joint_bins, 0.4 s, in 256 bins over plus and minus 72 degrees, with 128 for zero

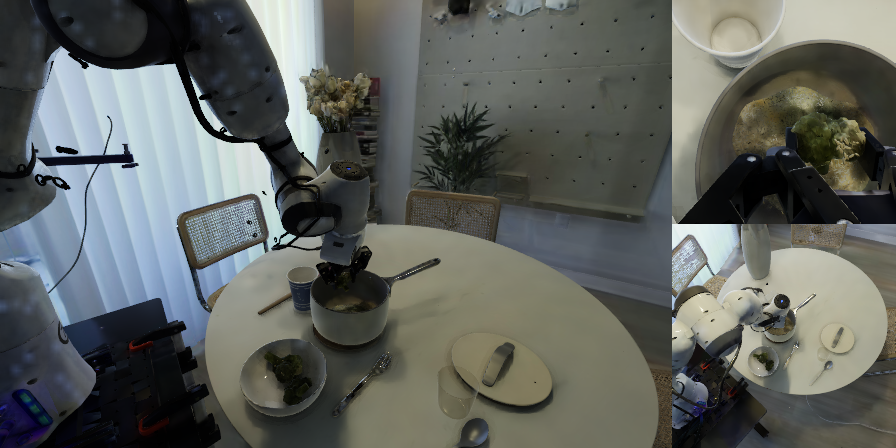R joints -37 36 31 -125 8 164 78, 593 -4 133, 18 32 -93, 98 -15 14, 44. Camera 181 -579 590, 52 76 -39, 82 -57 -2

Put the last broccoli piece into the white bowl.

103 116 141 116 123 105 73 10
